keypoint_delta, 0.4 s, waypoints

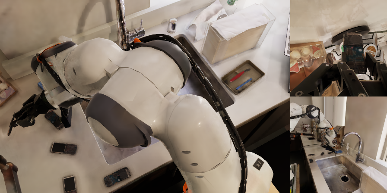R -454 874 401, -86 43 -28, 14 -34 -93, 37. Camera 961, 0 87 49, 100 0 0

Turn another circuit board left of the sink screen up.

R499519488497475476492514544
